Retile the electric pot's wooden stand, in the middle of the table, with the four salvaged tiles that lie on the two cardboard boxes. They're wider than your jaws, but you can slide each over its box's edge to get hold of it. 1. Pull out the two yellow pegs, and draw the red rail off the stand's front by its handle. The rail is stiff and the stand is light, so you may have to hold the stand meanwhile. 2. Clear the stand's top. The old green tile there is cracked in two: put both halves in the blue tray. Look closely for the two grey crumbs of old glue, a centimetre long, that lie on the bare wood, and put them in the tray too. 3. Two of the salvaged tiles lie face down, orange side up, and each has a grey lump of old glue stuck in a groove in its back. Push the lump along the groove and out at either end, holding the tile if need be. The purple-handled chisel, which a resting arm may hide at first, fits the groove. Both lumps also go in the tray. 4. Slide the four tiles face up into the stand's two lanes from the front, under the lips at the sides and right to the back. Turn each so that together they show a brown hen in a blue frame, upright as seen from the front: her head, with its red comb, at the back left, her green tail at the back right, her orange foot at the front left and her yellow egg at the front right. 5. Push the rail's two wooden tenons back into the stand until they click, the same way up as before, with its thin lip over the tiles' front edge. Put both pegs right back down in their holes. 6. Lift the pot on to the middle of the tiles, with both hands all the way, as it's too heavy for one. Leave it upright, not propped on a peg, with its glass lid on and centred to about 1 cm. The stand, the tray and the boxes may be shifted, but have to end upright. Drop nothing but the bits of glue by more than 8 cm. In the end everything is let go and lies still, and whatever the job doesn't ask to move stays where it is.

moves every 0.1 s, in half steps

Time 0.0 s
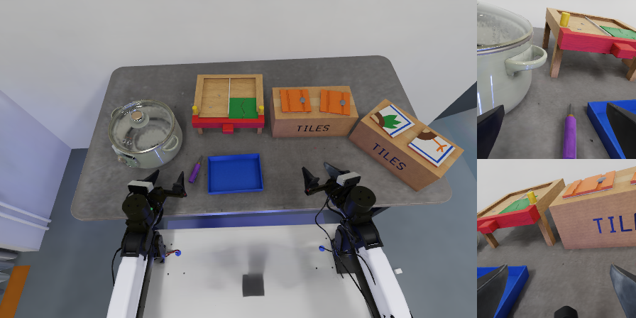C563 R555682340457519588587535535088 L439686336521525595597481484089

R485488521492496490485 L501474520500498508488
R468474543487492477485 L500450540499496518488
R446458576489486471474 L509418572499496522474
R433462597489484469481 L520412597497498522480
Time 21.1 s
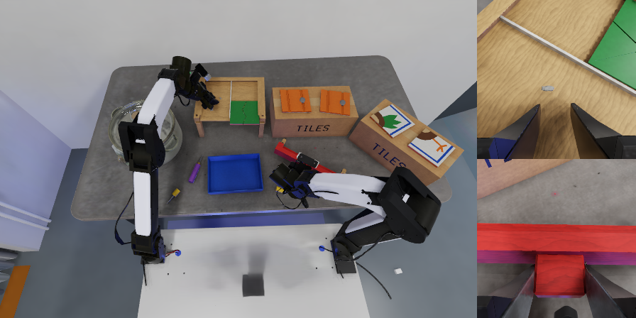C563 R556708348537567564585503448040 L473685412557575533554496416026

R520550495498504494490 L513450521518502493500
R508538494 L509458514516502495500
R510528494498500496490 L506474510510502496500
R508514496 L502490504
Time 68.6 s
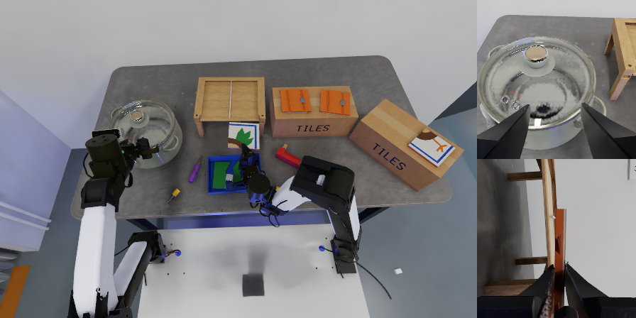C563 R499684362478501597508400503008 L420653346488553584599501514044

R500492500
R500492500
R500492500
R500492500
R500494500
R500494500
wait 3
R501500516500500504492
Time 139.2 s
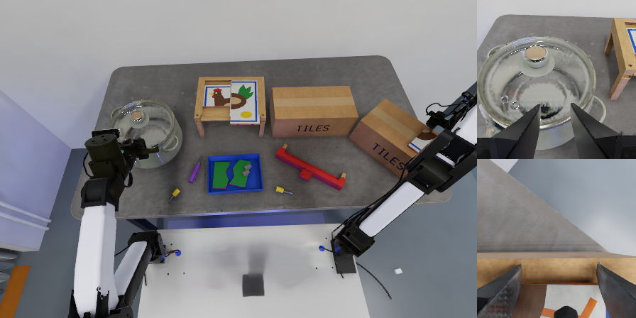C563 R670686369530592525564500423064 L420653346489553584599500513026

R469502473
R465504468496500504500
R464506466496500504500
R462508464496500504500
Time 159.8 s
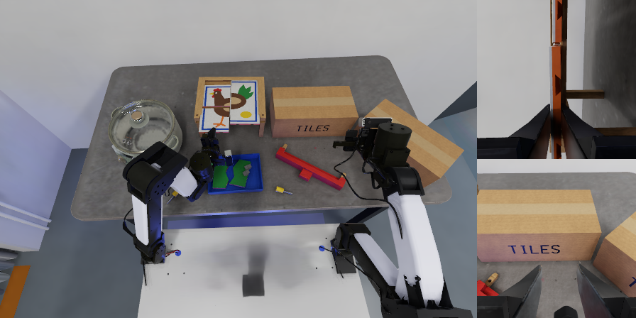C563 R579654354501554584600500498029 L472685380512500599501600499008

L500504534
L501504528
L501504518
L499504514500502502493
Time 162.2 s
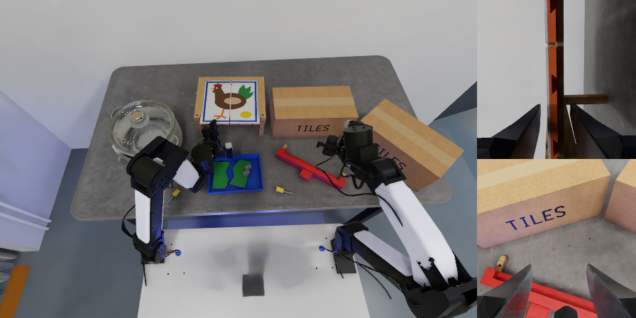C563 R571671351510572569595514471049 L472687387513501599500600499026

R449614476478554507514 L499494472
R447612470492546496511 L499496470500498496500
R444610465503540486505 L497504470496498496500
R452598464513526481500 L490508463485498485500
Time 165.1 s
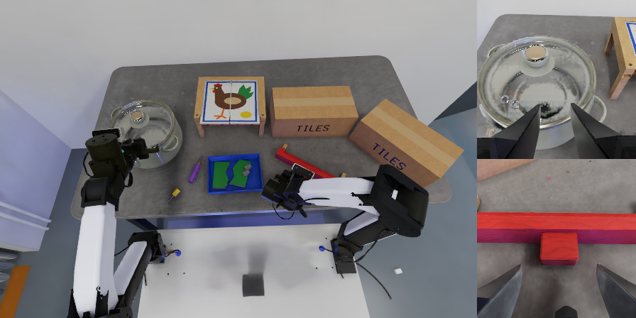C563 R552708339539565565585501447064 L420653347488554584599501513026

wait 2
R508510510
R513520521
R509516518
R505514518
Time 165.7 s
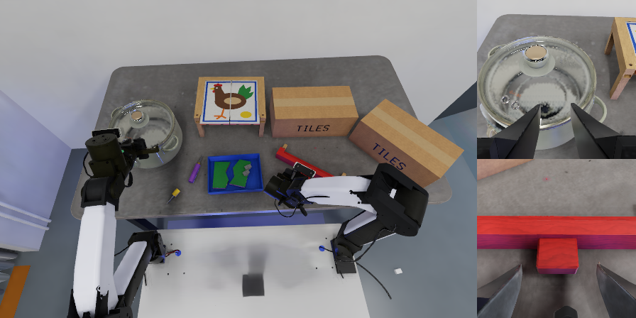C563 R554710342540565565585501447064 L420653347488554584599501513026

R507516516
R507516516
R501512512
R502510510
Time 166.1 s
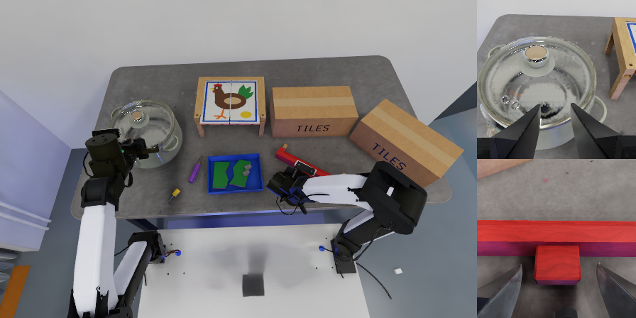C563 R556712344540565565585501447064 L420653347488553584599501513026

R504512510
R504514510
R502514510
R500510508
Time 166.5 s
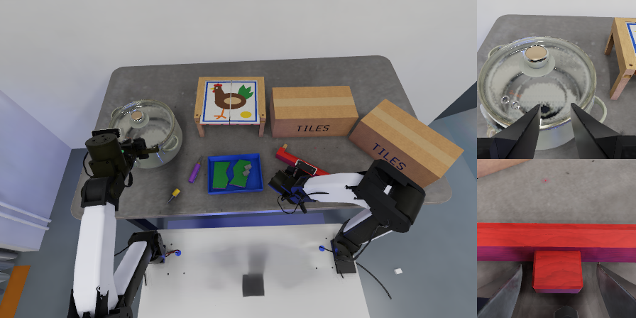C563 R557714346540564565585501447064 L420653347488553584599501513026

R498506504
R496506500
R496506498498498500460
R496504500498498502460
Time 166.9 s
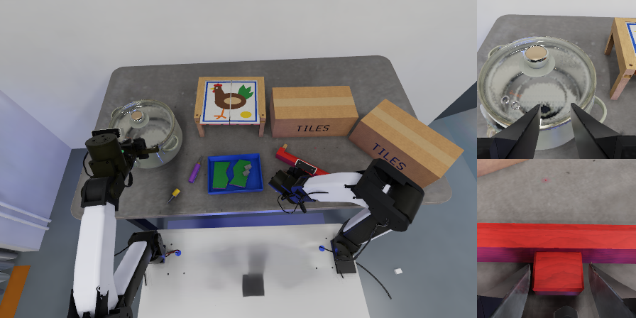C563 R557714347540565565585500447044 L420653347488553584599501513026

R498502500498500502460
R498502500498500502461
R498502500498500502460
R498502500498500502460
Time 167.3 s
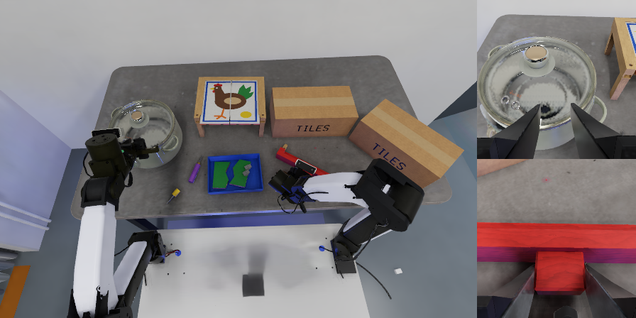C563 R557714347540565565585500447040 L420653347488553584599501513026

R496502498
R496502498
hold
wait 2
R500476498498500500490 L521508521494512498500
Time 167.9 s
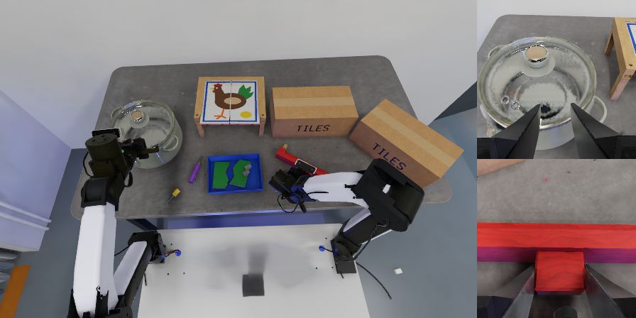C563 R557714347540565565585500447040 L420653347488553584599501513026

R500452496498498498490 L542514542488524495500
R464434506504490500490 L569524569482536495491
R427428517510482502490 L582530584480542495491
R395434523506472502490 L590532592482544497488
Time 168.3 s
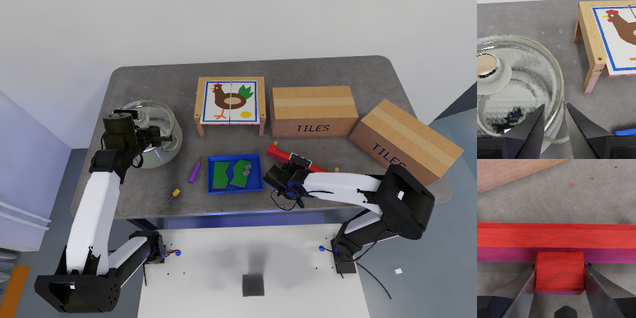C563 R546704347530569566589504455040 L433658361508564577600498491016

R385442527502468496490 L594534594484544499492
R378454530499464488490 L598534593488544499493
R378460532497462484490 L598536593492542500500
R376466536501464482490 L598536591496540502493
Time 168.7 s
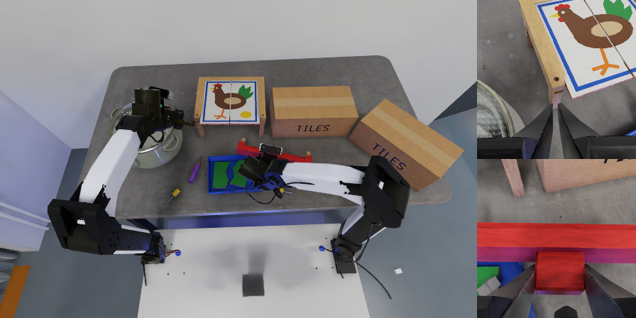C563 R521697352516572568597500478040 L451665379528569566594497465003

R374470538505464480490 L598536591498538502500
R376472540511470486490 L598536589502536502500
R378470540514476495490 L596538587504534502500
R392468539516486503490 L585538576506530500500
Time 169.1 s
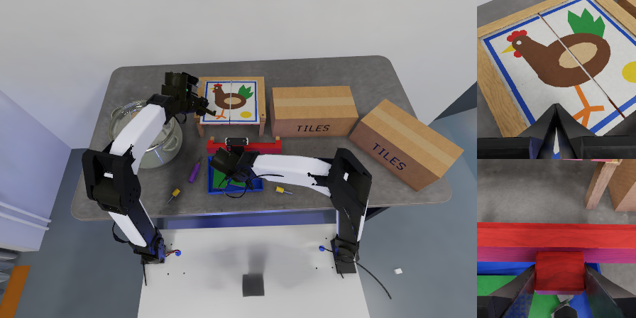C563 R499694357507571570600495496040 L467671395539569561585498447000

R404470536518490509490 L575538566506524500500
R444476541516498507490 L558532551504518500500
R476482549512502505490 L546528538502514500500
R496486536510504500490 L523518519500508500500
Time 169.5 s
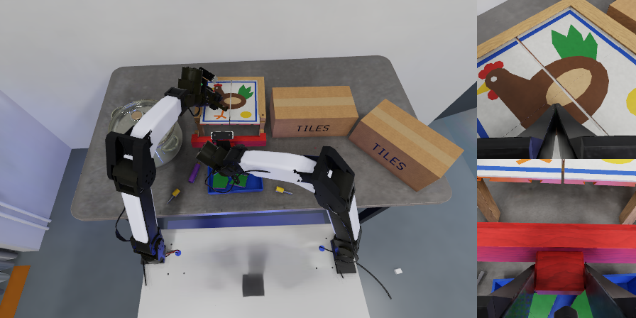C563 R486692363499568573600500500040 L479676406546567558578501437000

R501488522510504500490 L510514504
R498490510508502498490 L504510498
R498490510508504500490 L504510498
R500490510508504498490 L504510498
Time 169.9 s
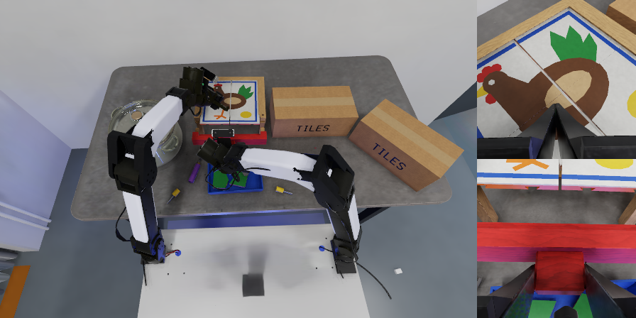C563 R486692365499568573600501500040 L480676406546567558577502437000

R500490510508504498490 L504510498
R502490508508504498490 L502510498
R502492506506502500490 L502506500
R500494504
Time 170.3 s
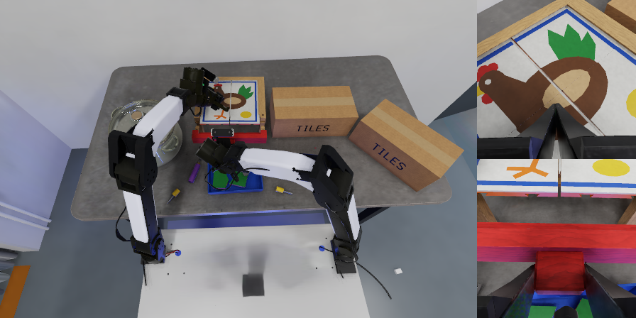C563 R486691366500566575600501499040 L480677406547567557577501436000

hold
hold
hold
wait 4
R500498510 L500508500
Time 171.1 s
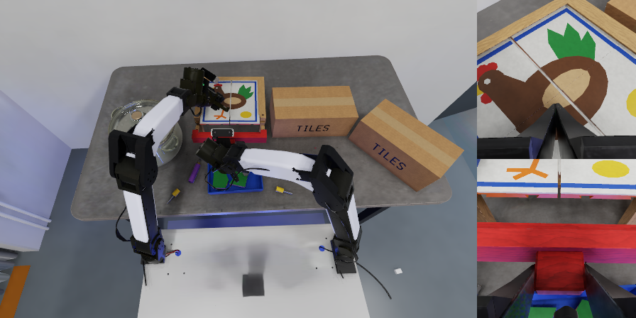C563 R486691366501565576600500499040 L480678406547568557577501436000

R497498518504500500490 L500516500
R497498522 L500522500
R497498522 L500522502
R497500520 L500520502
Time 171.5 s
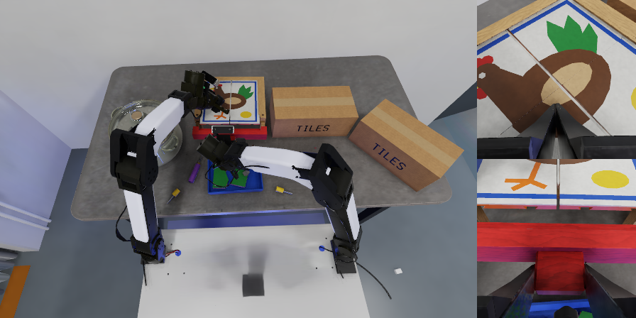C563 R486690369501564577600500499040 L480681406547568557577500436000

R497502520 L500520502
R497504520 L500520502
R495502524 L500520502
R495500526 L500520502
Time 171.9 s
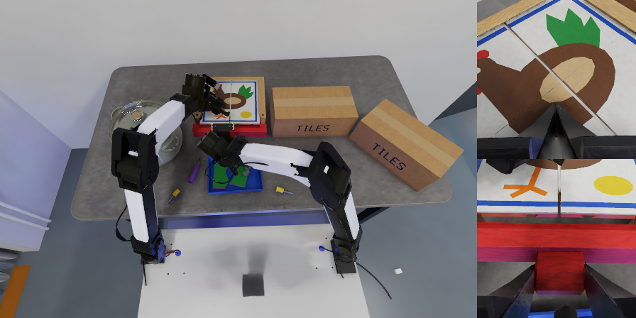C563 R486690373501564577600500499040 L480684407547567557577501436000

R495500528 L498522500
R495500520 L496522498
R496500510 L496522496
R497500512 L494522494
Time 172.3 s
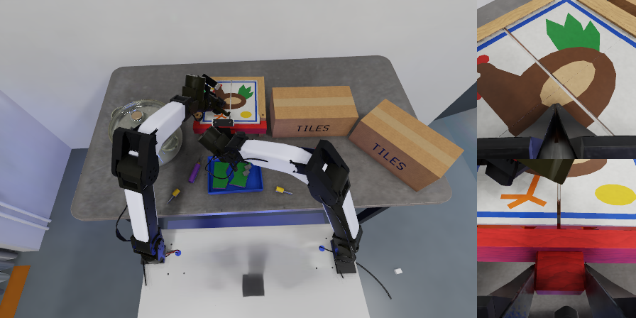C563 R486690376501564577600500499040 L481684407548565559576501435000

R497500518 L494522494494498502500
R497500514 L494522494494498502500
R495500514 L494522494494498502500
R495498518 L492520494494498504500
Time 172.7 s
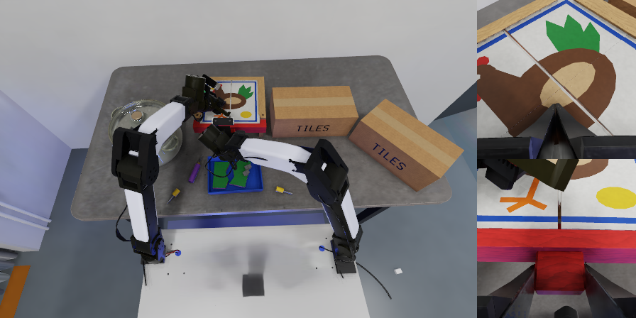C563 R486690377501564577600500499040 L481684408549564559576502435000

R495498518 L494518494494498504500
R497500522 L494518494494500504500
R497500526 L494516494494500504500
R497500524 L494516492494500502500
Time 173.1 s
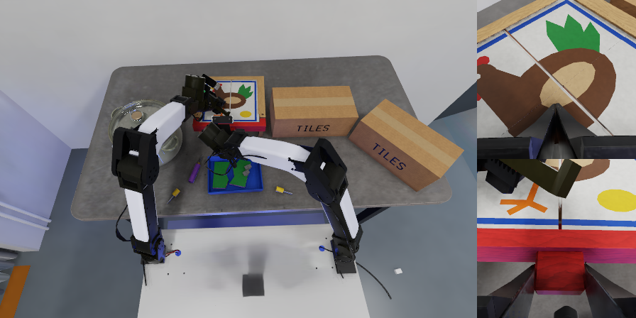C563 R485690378501565576600500499040 L481684408548564559576502436000

R499500520 L496516490494500502500
R499500516 L496514492494500502500
R497500514 L496514492494500502500
R497500512 L496514490494500502500
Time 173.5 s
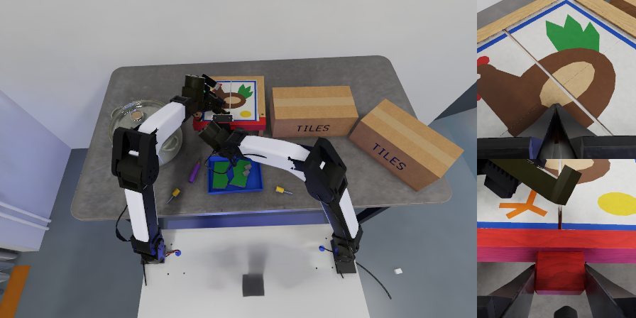C563 R485690379501564577600500499040 L481684408549564560576502435000

R497500512 L496514492494500502500
R500500510 L496514492494500502500
R500500508 L496514492494500502500
R498500508 L496514490494500502500
R500500508 L496514492494500502500
R500500508 L496514492494500502500
R498500508 L496514490494500502500
R498500508 L496514490494500502500
R500500508 L496514492494500502500
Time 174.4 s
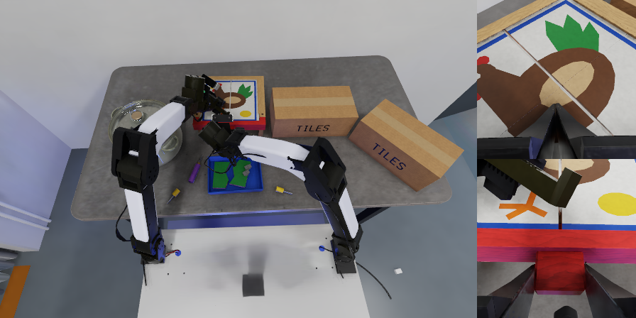C563 R485690380501564577600500499040 L481684408549564560576502436000

R500500508 L498516490492500504500
R500500506 L498516490492500504500
R498500504 L498514490494500502500
R500500504 L498514492494500502500
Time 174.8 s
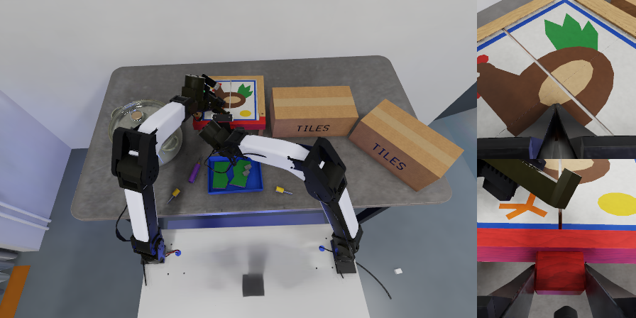C563 R485690380500564577600500499040 L481684408548564560577502436000

R500500504 L498514492494500502500
R500500504 L498514492494500502500
R500500504 L498514492494500502500
R498500504 L498514492494500502500
L498514492494500502500
L498514492494500502500
L498514492494500502500
L498514492494500502500
R500500494500500502514 L498514492494500502500
R501500486 L498514492494500502500
R501496478500502502514 L497498488492500504500
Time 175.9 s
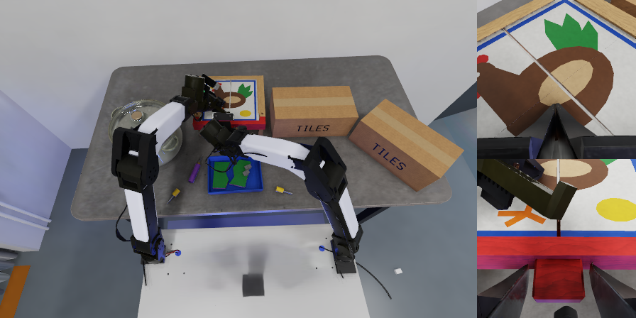C563 R486689382500563578600502498052 L481684408548565559577502436000

R504498464 L497480486490500504500
R502496454492498496505 L497462488492500504500
R502496450490496494500 L498442496
R511500444485490487500 L496426502502498500500
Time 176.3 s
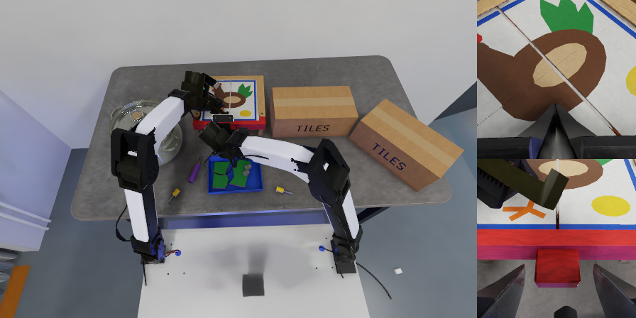C563 R486687378500563578600501498058 L479684404545573552577498436000

R515502439481484483500 L496412506506498500500
R531516431471474473500 L485416477502498506514
R545528426464466464500 L473432443493496512509
R560536421456456454493 L464452416489496520515
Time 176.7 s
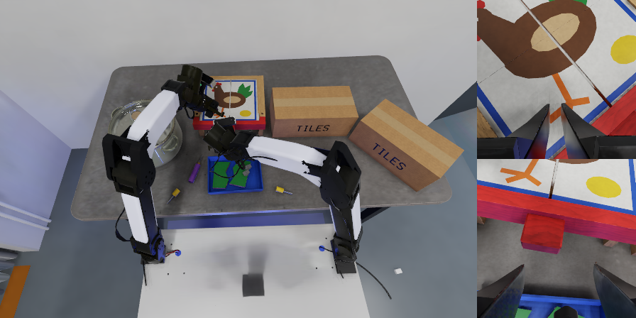C563 R492687368500574568598486515057 L472679392534585540580497440012

R568538419452448450493 L460468406489498522508
R574540415448442448490 L460484404491500522515
R574540413446440447493 L462490406493498520511
R574540409444440451492 L466498408493496518515
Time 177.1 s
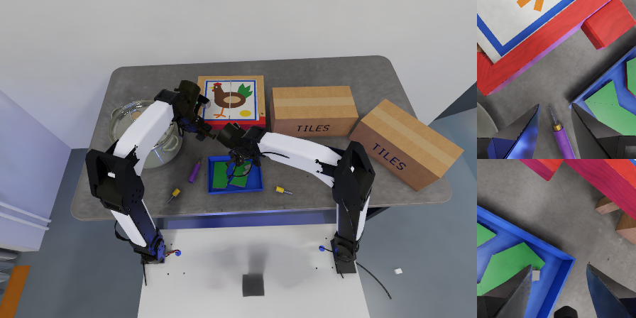C563 R505693358506589546579468552045 L462683367515596522580501441030

R576538407442440455495 L466506412493492516510
R578538406440440459500 L466516416493490516508
R579538404438442463500 L466524418491490516500
R574542405437452471500 L463534426489492516500
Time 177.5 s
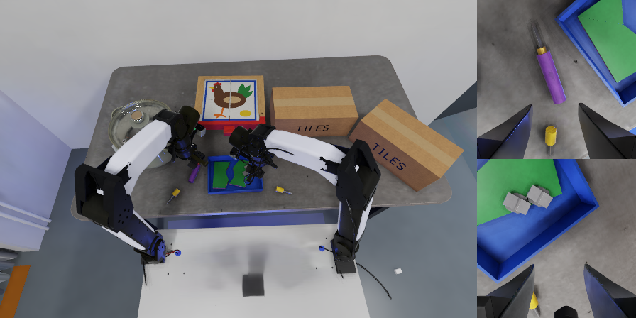C563 R516699347515596522551474582041 L453691346500600506582504443040

R570544409439458475500 L461540434487496515500
R558540423449470480500 L462542456483502513500
R547536432457480484500 L463544476483506511500
R528518449472490489500 L470540501488510505500
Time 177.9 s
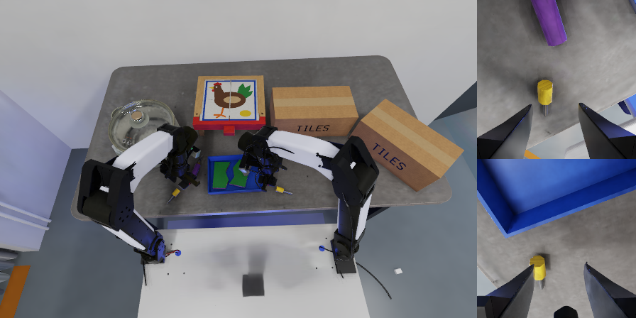C563 R527706338524597499531494595041 L441703329483597481581503441040

R516506461482496493500 L477532515492510500500
R510498464486500495500 L495514530504506494500
R510498466488500495500 L508500534512502493500
R510498466488500493500 L514492537518500493500
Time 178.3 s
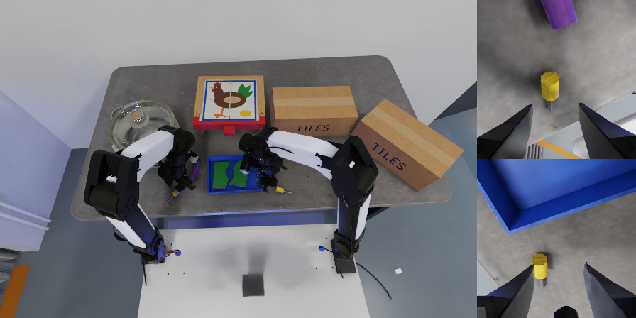C563 R527707337524597498529495596041 L438707327480594472579499439040

R512498466488502493500 L516492539518500493500
R507498474490502496500 L516492539518500491500
R505500486 L516492539518500491500
R502500492 L513494531516500493500
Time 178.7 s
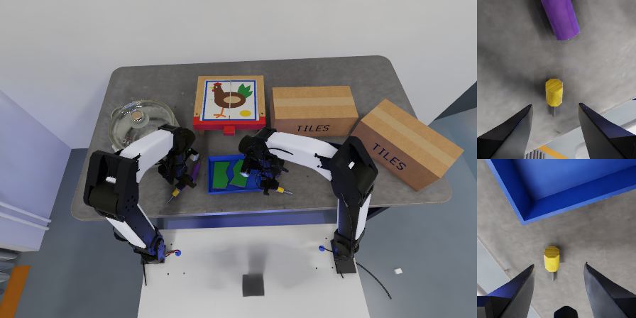C563 R528707334526596493529499596041 L439706330481596477579501438040

R502500496 L509496518510500494500
L506498510504500496500
L504500506
hold
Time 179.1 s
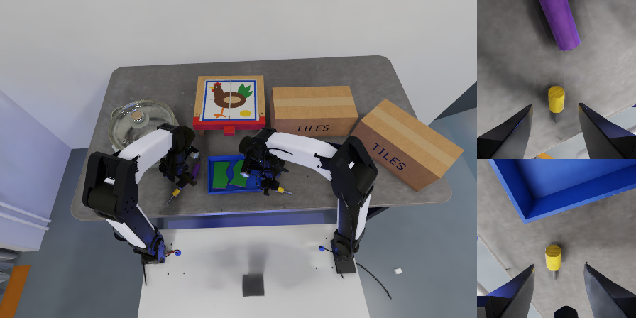C563 R529707333527596492530499596041 L440706331483596480579501438040

hold
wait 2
R506514494 L494514492
R513526489 L491526486
R508520492 L493522488
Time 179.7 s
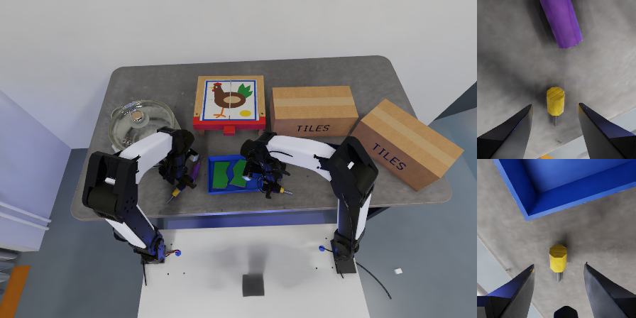C563 R531710331528596491529500596041 L439709330483596479579500439040

R502516498 L496518494
R502516500 L496518496
R504516500 L494518494
R502510502 L496512496
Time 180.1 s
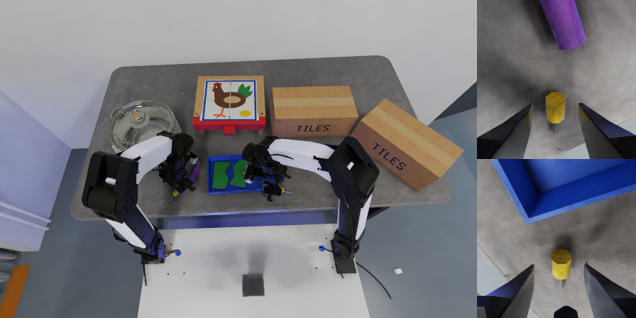C563 R532713330528596491530500596041 L438712329484597480579500439040

R500510504 L496512496
R500512504 L496514496
R502514504 L496516494
R502516502 L496516496
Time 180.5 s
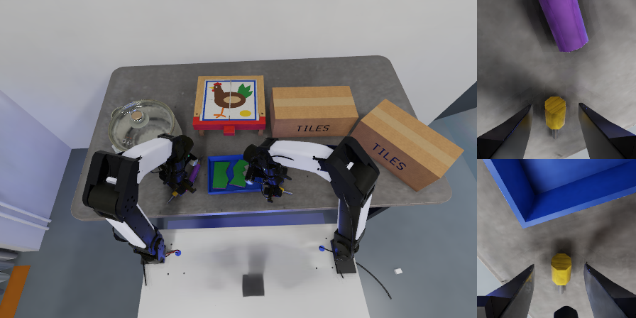C563 R532715330527596492530500595041 L438714328484597480579500439040

R500510502 L496510496
R500506504 L496506498
R500502504502498500460 L498502498500500502461
R500502502502498500460 L498502498500500502461
